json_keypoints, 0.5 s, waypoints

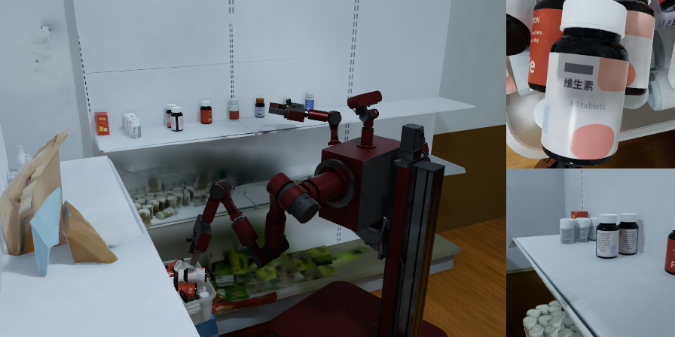R 565 -36 126, 72 67 15, 68 -73 1, 92. L 445 516 -363, 20 30 -93, 84 -55 1, 79. Base. Camera -920 1466 605, 69 -64 -34, -68 -73 0
{"right": {"points": [477.6, -116.8, 107.9, 526.7, 4.9, 125.1, 602.5, -77.1, 126.7]}, "left": {"points": [420.8, 480.1, -251.3, 486.7, 488.4, -363.0, 403.6, 542.9, -363.7]}, "base": [0.0, 0.0, 0.000]}

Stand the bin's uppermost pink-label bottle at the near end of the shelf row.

{"right": {"points": [477.6, -116.8, 107.9, 526.6, 5.0, 125.1, 602.4, -77.0, 126.9]}, "left": {"points": [441.7, 518.5, -321.5, 473.3, 477.8, -440.9, 396.4, 542.0, -441.1]}}
